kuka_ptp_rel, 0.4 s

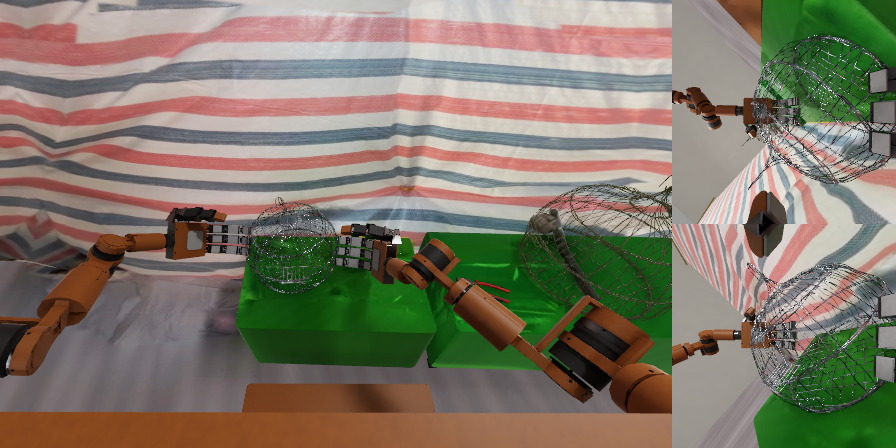R joints 140 -87 -142 -55 14 49 139, 641 -16 172, 2 94 35, 10 -35 93, 114, tips -129 -32 146, -225 -159 104, -200 -190 100, -174 -219 94. L joints -122 -62 -83 37 -75 -46 147, 689 363 175, -25 -91 34, -11 -32 -94, 114, tips -132 41 141, -207 170 109, -181 198 103, -153 225 99. Torso joints 392. Base. Camera 85 2 833, 69 1 -73, 0 -100 -1

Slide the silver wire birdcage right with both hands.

R: PTP_REL {A1 -1.40, A2 3.13, A3 0.37, A4 -4.28, A5 0.52, A6 1.20, A7 -0.40}
R: GRIP(113.7)
R: SET_index({index_x -1.6, index_y -0.6, index_z -2.9})
R: SET_middle({middle_x -1.5, middle_y -0.6, middle_z -2.9})
L: PTP_REL {A1 3.70, A2 0.46, A3 2.19, A4 8.44, A5 2.50, A6 1.90, A7 -8.28}
L: GRIP(114.2)
L: SET_index({index_x -0.4, index_y 0.1, index_z -1.0})
L: SET_middle({middle_x -0.3, middle_y 0.2, middle_z -0.9})
L: SET_ring({ring_x 0.0, ring_y -0.2, ring_z -1.1})
SET_base({forward 0.0, left 0.0, turn_left 0.07})
